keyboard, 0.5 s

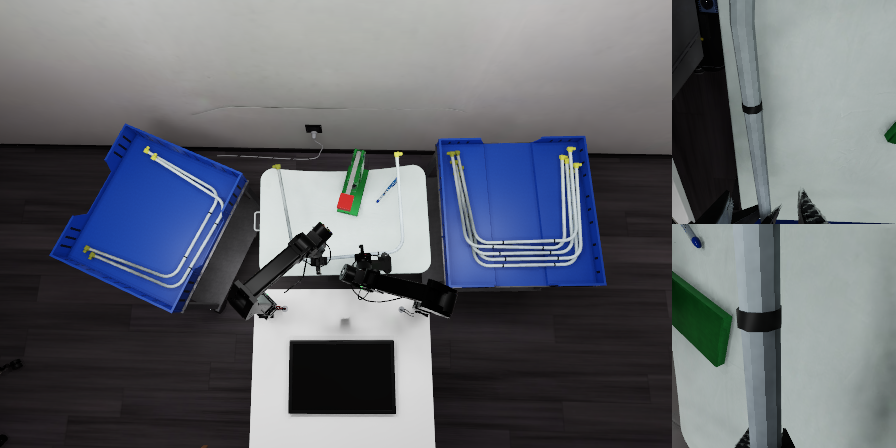R 70 1577 193, -3 79 61, 9 61 -78, 13. L -73 1502 194, 24 97 1, -6 0 100, 33. Camera 1712, -2 98 20, 100 2 0

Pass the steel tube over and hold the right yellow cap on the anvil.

R> a4 f1 x13
